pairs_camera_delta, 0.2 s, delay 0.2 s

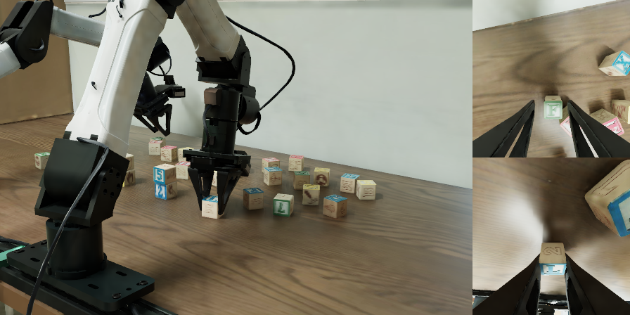R -40 81 952, -10 99 5, 92 11 -37, 30. L -190 -70 1399, 31 82 49, 65 19 -73, 47. Camera 341, 1 -97 -25

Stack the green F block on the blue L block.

R: position x=-2 y=-41 z=-7 rotation rx=+7.6 ry=+4.3 rz=-2.8 grip=-11 | L: position x=+2 y=+12 z=+3 rotation rx=-0.4 ry=-0.1 rz=+0.4 grip=-1
